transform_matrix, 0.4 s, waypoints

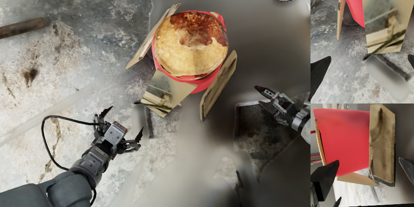R 447 -207 136, 55 73 -41, -20 -37 -91, 85. L 347 147 129, 78 -30 -56, -46 -87 -16, 100. Camera 111 44 1199, 25 3 -97, 11 -99 0
right matrix: 0.812 -0.201 0.548 0.447 -0.581 -0.367 0.726 -0.207 0.055 -0.908 -0.415 0.136; gripper: 0.085
left matrix: 0.436 -0.457 0.775 0.347 -0.381 -0.874 -0.300 0.147 0.815 -0.165 -0.556 0.129; gripper: 0.100

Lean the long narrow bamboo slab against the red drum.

done
